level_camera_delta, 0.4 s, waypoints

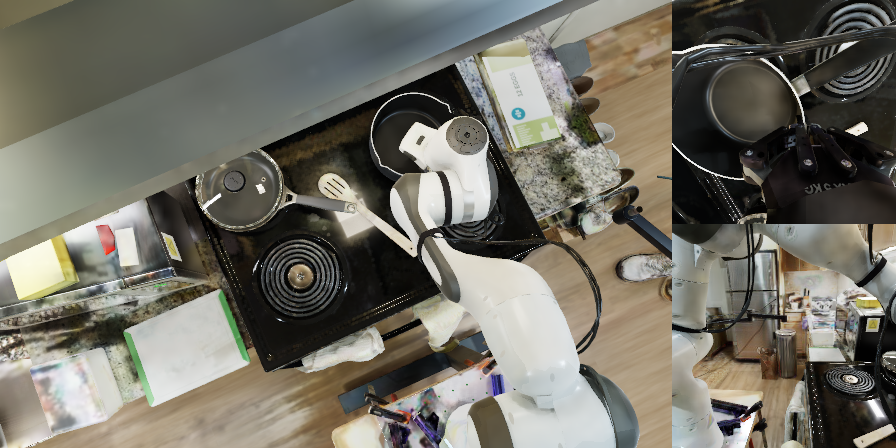R 207 1125 276, -2 100 5, 22 5 -98, 5. Camera 1271, 0 99 14, 100 0 0

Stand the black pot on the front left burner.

R501469500500500500495
